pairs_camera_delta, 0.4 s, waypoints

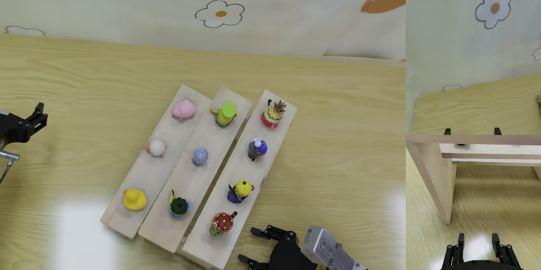R 88 192 844, -83 -22 51, 45 -80 39, 44. L -278 -43 718, 4 -53 85, 96 26 12, 69. Camera 864, 18 -37 -91

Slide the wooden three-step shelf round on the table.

R: position x=-40 y=+43 z=-25 rotation rx=-1.5 ry=+0.6 rz=-1.2 grip=+1
